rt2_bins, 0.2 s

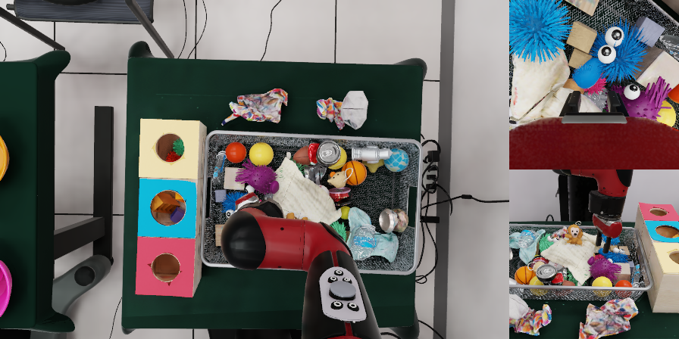R 564 14 85, 6 -12 -99, 89 45 0, 32. Camera 675 33 1031, -1 -1 -100, -3 -100 1

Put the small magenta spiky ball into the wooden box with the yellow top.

0 128 127 121 128 128 128 72
